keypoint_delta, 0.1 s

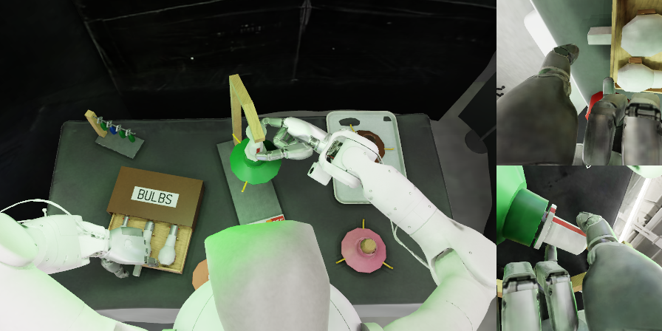R 24 843 412, -93 21 -30, 26 -20 -94, 45, tips -53 -67 200, -49 -122 200, -26 -78 97, -6 -80 91, 13 -86 81. L -287 1087 185, -8 99 -10, 90 12 41, 51, tips -51 67 197, -50 129 198, -25 79 97, -4 81 92, 15 86 82. Camera 1169, 0 92 40, 100 0 0

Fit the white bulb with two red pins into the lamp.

R500500500499501505501499496t500499500m500500500l500500500 L506499511506500504510499481t500501500m500500500l500500500
